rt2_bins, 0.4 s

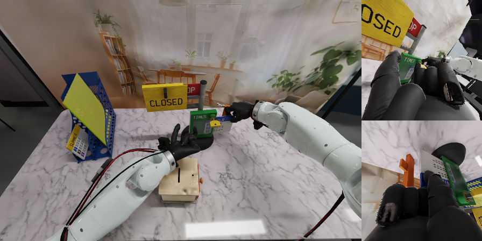R 615 -248 152, -2 65 -76, -100 -8 -5, 6, tips 26 -129 190, 22 -147 189, -3 -121 122, 12 -123 89, 27 -118 103. L 492 -41 242, 99 -5 14, -2 -98 -21, 52, tips -27 102 221, -27 164 204, -22 118 121, -8 119 114, 8 117 107. Camera 90 -12 704, 68 0 -73, 0 -100 0

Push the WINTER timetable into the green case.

0 126 142 128 128 128 128 255 128 128 128 128 128 128 128 128 128 128 128 128 128 128 128 128 128 128 128 128 128 104 128 128 128 128 128 128 128 128 128 128 128 128 128 128 128
